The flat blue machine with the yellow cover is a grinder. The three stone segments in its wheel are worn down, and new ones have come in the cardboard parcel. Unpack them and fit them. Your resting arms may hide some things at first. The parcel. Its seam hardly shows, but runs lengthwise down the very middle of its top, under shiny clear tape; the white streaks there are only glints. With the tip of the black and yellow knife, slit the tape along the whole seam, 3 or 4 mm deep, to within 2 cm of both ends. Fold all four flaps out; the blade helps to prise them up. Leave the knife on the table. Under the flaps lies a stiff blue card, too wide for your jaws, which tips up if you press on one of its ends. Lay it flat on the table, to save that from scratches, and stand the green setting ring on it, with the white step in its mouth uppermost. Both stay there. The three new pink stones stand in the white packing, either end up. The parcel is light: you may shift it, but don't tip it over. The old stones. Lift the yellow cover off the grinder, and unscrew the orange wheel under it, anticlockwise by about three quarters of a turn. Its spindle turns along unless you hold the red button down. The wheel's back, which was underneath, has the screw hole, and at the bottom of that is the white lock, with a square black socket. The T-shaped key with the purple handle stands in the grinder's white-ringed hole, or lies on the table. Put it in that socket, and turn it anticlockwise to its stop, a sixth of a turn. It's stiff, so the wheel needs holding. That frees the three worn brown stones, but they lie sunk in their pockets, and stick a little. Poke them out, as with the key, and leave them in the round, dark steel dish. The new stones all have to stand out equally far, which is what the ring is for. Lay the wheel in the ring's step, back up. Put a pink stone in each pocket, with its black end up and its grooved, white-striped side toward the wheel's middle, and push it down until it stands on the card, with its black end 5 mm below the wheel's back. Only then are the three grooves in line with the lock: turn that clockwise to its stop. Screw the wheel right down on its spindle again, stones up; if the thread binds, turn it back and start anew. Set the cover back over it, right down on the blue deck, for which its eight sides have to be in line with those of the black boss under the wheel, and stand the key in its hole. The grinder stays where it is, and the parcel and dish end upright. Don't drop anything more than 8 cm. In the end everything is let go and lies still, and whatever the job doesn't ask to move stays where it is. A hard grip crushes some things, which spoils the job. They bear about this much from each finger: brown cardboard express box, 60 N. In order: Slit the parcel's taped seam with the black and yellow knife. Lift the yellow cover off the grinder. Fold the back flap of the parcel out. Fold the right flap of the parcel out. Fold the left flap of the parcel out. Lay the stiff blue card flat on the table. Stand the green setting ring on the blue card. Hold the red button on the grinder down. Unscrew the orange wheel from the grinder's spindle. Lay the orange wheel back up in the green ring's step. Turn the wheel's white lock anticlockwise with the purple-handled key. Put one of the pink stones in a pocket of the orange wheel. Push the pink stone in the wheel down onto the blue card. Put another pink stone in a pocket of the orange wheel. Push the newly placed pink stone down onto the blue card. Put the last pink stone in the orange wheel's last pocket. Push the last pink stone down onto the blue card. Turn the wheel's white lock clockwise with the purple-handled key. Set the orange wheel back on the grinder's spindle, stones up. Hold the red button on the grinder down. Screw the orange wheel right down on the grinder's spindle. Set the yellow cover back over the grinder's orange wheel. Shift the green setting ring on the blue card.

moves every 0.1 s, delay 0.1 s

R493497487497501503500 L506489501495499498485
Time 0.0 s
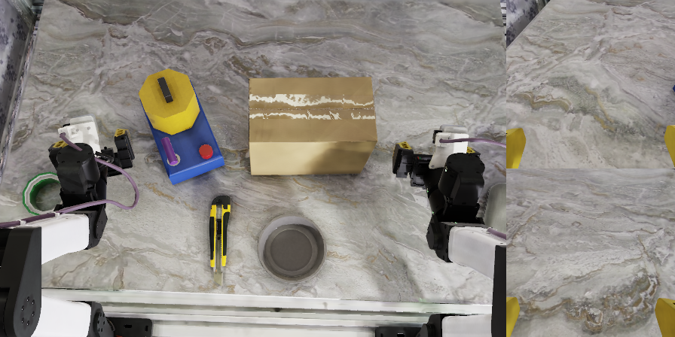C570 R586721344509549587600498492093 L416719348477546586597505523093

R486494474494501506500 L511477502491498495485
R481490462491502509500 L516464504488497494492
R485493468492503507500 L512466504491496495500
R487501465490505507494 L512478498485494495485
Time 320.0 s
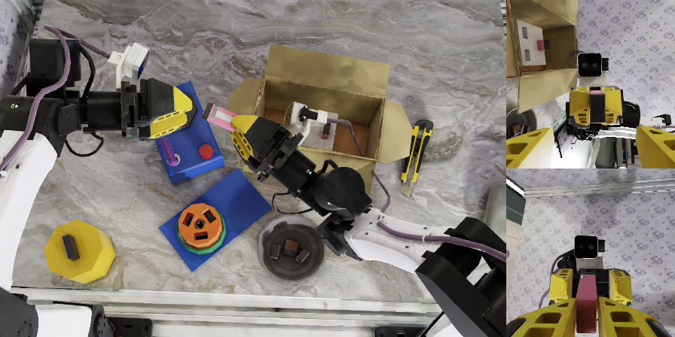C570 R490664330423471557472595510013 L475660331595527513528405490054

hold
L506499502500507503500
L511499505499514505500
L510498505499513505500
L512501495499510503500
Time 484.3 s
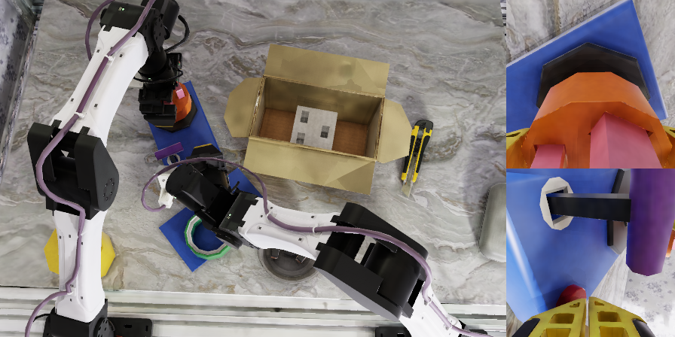C570 R473719341476551583490414550000 L456712364505600501503499600078

R502508498498499497500 L500503501
R502508498498499497500 L500503500
R501508498498499497500 L500503500
R501508498498499497500 L500503500
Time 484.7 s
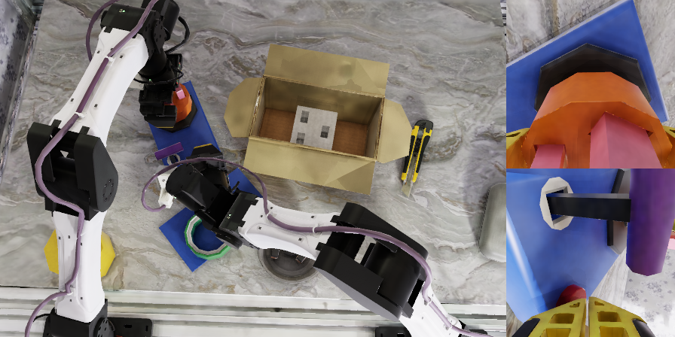C570 R473719341476550583490414550000 L456713364505600502503498600078

R502508498498499497500 L500503501
R501508498498499497500 L500503500
R501508498498499497500 L500503500
R501508498498499497500 L500503500
R502508498498499497500 L500503501
R502508498498499497500 L500503501
R502508498498499497500 L500503501
R501508498498499497500 L500503500
R501508498498499497500 L500503500
R501508498498499497500 L500503500
R502508498498499497500 L500502500
R502508498498499497500 L499504500499500501490
R502508498498499497500 L499506498498500502490
R501508498498499497500 L499506498498508502490
R501508498498499497500 L499506498498515502490
R502508498498499497500 L499505497498522501490
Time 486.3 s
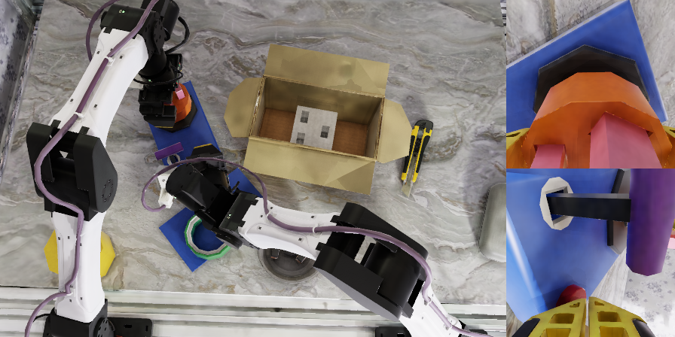C570 R473719341476550583490414550000 L456713364504600502506497600078

R502508498498499497500 L499505496497526501490
R502508498498499497500 L499505496497528501490
R501508498498499497500 L500506496497529501490
R502508498498499497500 L500506496496530501490
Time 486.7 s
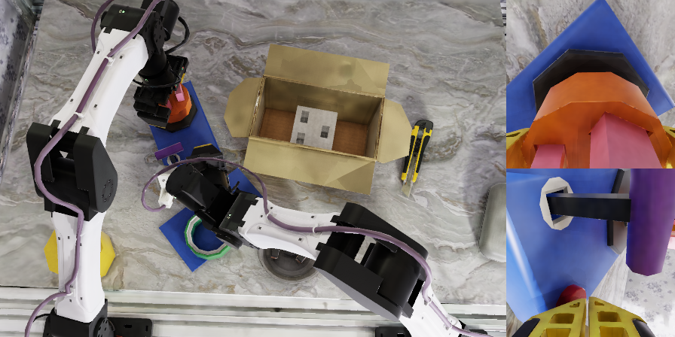C570 R473719341476550583490414550000 L456713364504600502529496596078

R501508498498499497500 L500506496496530501490
R501508498498499497500 L500506496496530501490
R501508498498499497500 L500506495496530501490
R502508498498499497500 L500507495495530501490
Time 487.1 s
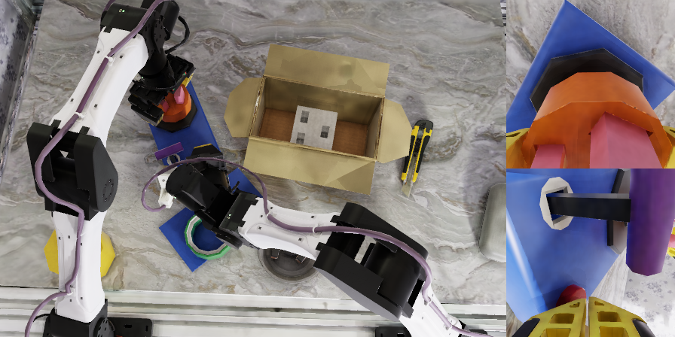C570 R473719341476550583490414550000 L456713364504600502554496584078

R501508498498499497500 L499507495495529501490
R502508498498499497500 L499507495495529501490
R502508498498499497500 L500507495495530501490
R502508498498499497500 L500507495495530501490
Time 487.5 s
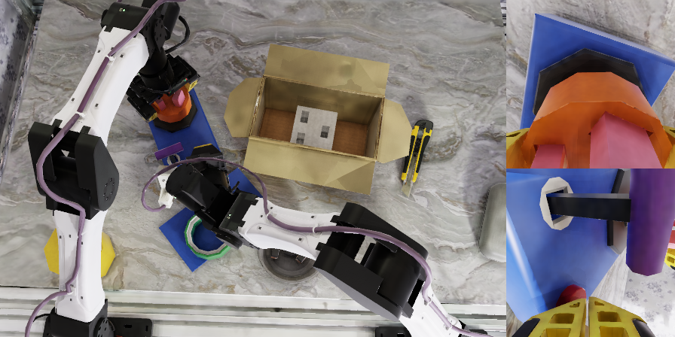C570 R473719341476550583490414550000 L456713364504600501575496566078

R501508498498499497500 L500507495495530501490
R501508498498499497500 L499507495495530501490
R501508498498499497500 L499507495495530501490
R502508498498499497500 L499507495495530501490
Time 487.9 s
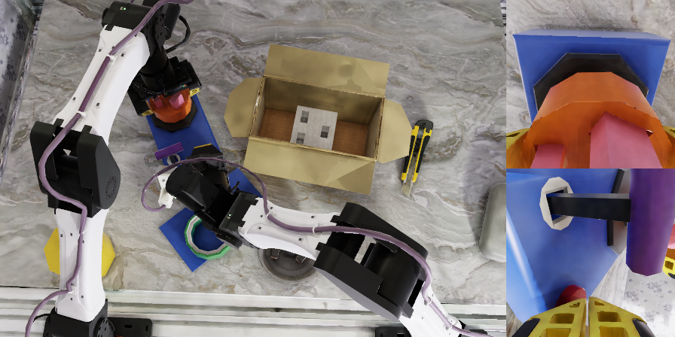C570 R473719341476550583490414550000 L456713364503600500591497542078

R502508498498499497500 L499507495495529501490
R502508498498499497500 L499507495495529501490
R501508498498499497500 L499507496495530501490
R501508498498499497500 L499507496495530501490
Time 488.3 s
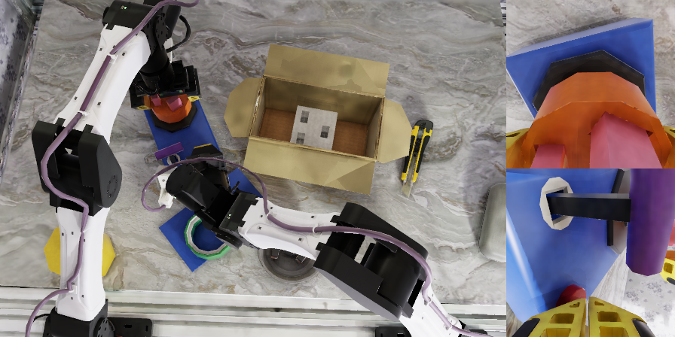C570 R473719341476550583490414550000 L455713364503600499599497516078

R501508498498499497500 L499507496495530501490
R502508498498499497500 L499506497496530501490
R501508498498499497500 L499507497496530501490
R502508498498499497500 L499507497496529501490
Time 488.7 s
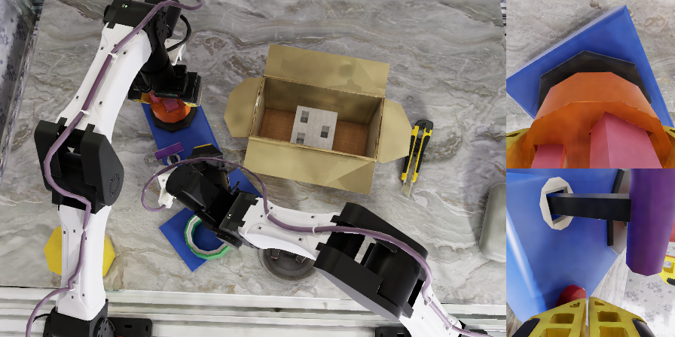C570 R473719341476550583490414550000 L455713364502600498599497488078

R502508498498499497500 L499507497496529502490
R502508498498499497500 L499507498496529502490
R501508498498499497500 L498507498497530502490
R501508498498499497500 L498507498497530502490
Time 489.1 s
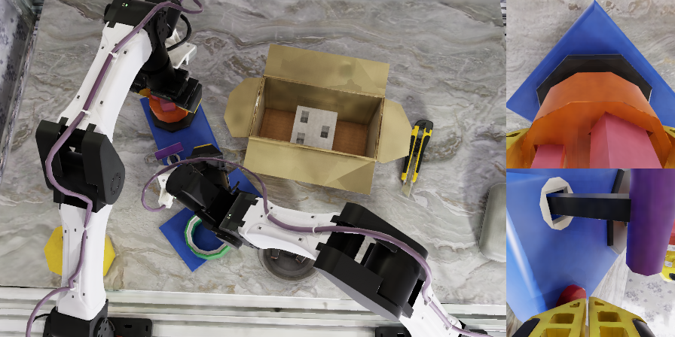C570 R473719341476550583490414550000 L455713364502600497592497462078

R502508498498499497500 L498507498497530502490
R501508498498499497500 L498507498497530502490
R501508498498499497500 L498507498497530503490
R502508498498499497500 L498508498497530503490
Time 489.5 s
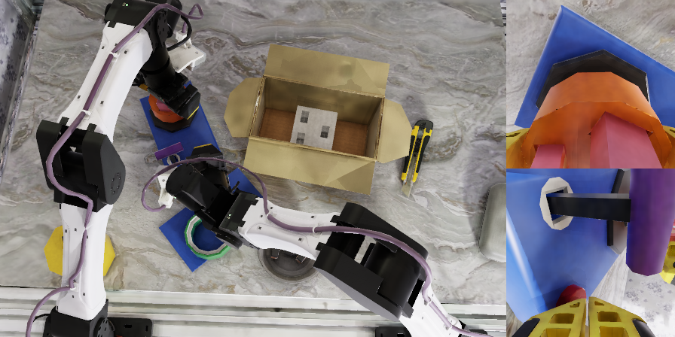C570 R473719341476550583490414550000 L455713364501600497578497438078

R502508498498499497500 L498508498497530503490
R502508498498499497500 L498508498497530503490
R501508498498499497500 L498508498497531503490
R501508498498499497500 L498508499497531503490
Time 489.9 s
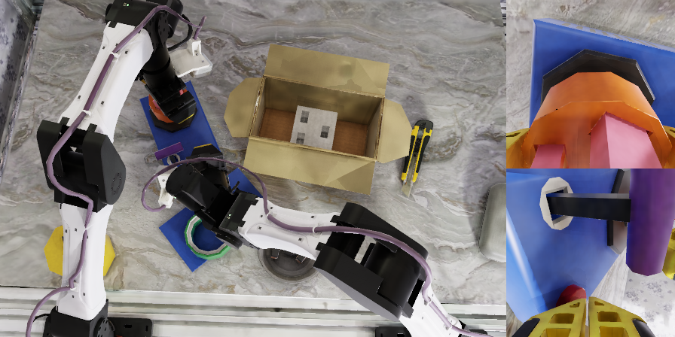C570 R473719341476550583490414550000 L455713364500600497558498419078

R501508498498499497500 L498508499497531503490
R502508498498499497500 L498508499497530503490
R502508498498499497500 L498508499497530504490
R502508498498499497500 L498508499497522504490
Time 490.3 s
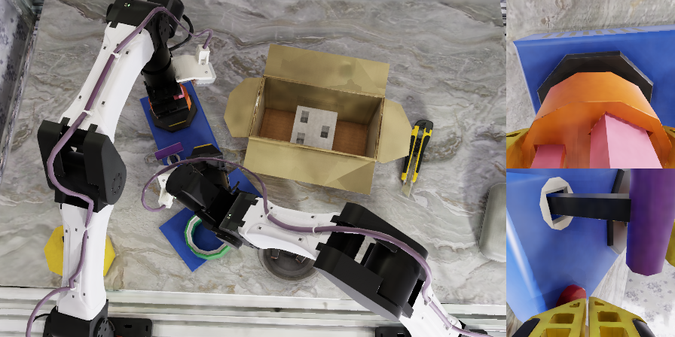C570 R473719341476550583490414550000 L455713364500600498533498406078

R501508498498499497500 L498508499497514503490
R501508498498499497500 L498508499497508503490
R501508498498499497500 L498508499497504503490
R502508498498499497500 L498508499497503503490
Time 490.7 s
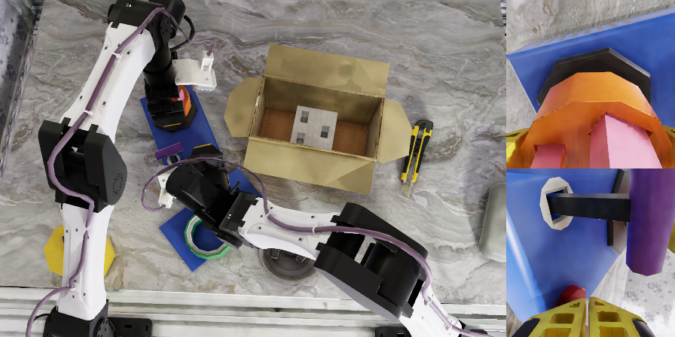C570 R473719341476550583490414550000 L455713365499600498520498402078

R502508498498499497500 L498508499497502503490
R501508498498499497500 L498508499497501502490
R501508498498499497500 L498508499498500502490
R502508498498499497500 L498508499
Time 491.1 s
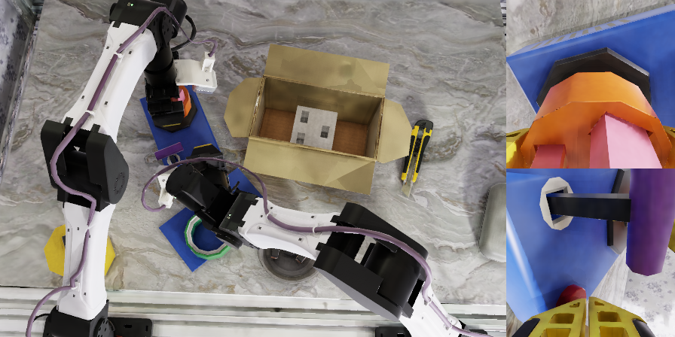C570 R473719341476550583490414550000 L455713364498600497518498402078

R502508498498499497500 L498507499
R501508498498499497500 L498507499
R501508498498499497500 L498507499
R501508498498499497500 L498507499
R502508498498499497500 L499506500
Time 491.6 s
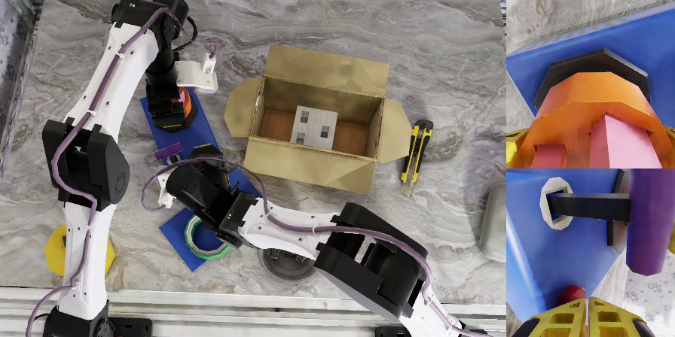C570 R473719341476550583490414550000 L455714364496600497517497402078

R502508498498499497500 L501504500
R502508498498499497500 L501504500
R502508498498499497500 L501504500
R501508498498499497500 L501504500
R501508498498499497500 L501504500
R501508498498499497500 L501504500
R501508498498499497500 L501504500
R502508498498499497500 L501504500
R502508498498499497500 L501504500
R502508498498499497500 L501504500
R501508498498499497500 L501504500499508499490
R501508498498499497500 L501504500499516499490
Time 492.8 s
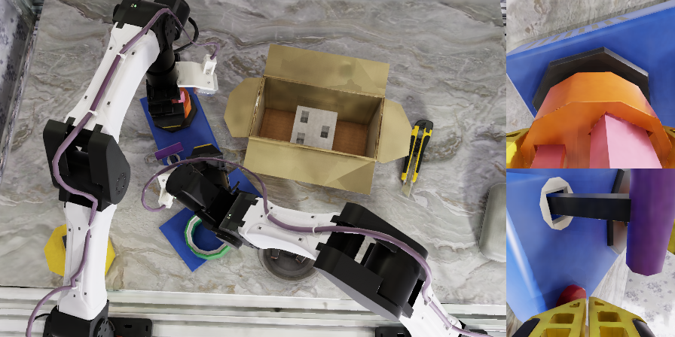C570 R473719341476550583490414550000 L455714364495600497516497401078

R501508498498499497500 L502504501499523499490
R501508498498499497500 L502505502500526499490
R502508498498499497500 L502504502500528499490
R502508498498499497500 L501505501500529499490
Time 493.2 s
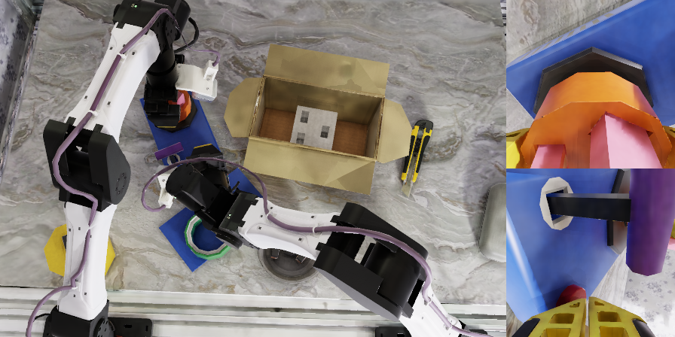C570 R473719341476550583490414550000 L455714364495600497498497400078

R502508498498499497500 L501504500499530500490
R501508498498499497500 L501505499499531500490
R501508498498499497500 L501504500499523500490
R501508498498499497500 L501504499499515499490
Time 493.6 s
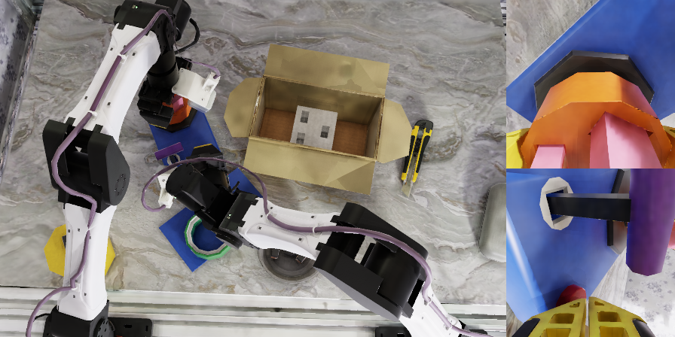C570 R473719341476550583490414550000 L455714364494600498472497404078

R502508498498499497500 L501504500499508499490
R502508498498499497500 L501504500499505499490
R501508498498499497500 L501504500499503499490
R501508498498499497500 L501504500
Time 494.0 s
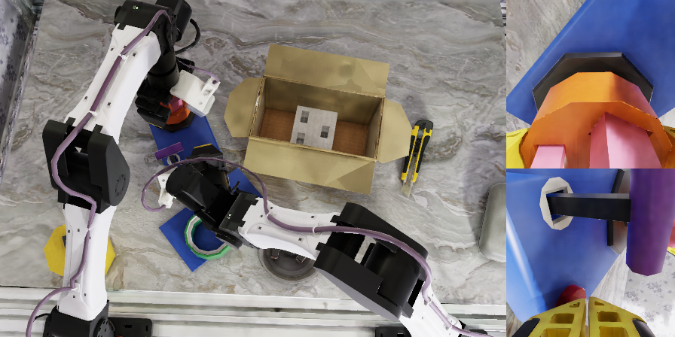C570 R473719341476550583490414550000 L455714364494600498464496407078

R501508498498499497500 L501504500
R502508498498499497500 L501504500
R502508498498499497500 L501504500
R501508498498499497500 L501504500
R501508498498499497500 L501504500
R501508498498499497500 L501504500
R502508498498499497500 L501504500
R502508498498499497500 L501501500
R502508498498499497500 L501498500
R501508498498499497500 L501498500500502499515
R501508498498499497500 L501498500500502499515
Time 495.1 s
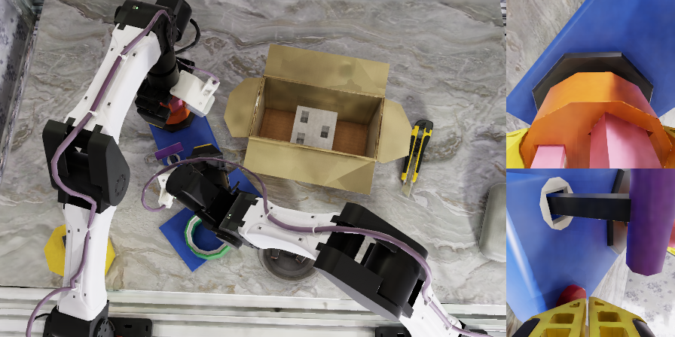C570 R473719341476550583490414550000 L455714364494600498464496407078

R501508498498499497500 L501498500500502499514
R502508498498499497500 L503496498
R502508498498499497500 L504493497499501497500
R501508498498499497500 L504493497499501496500
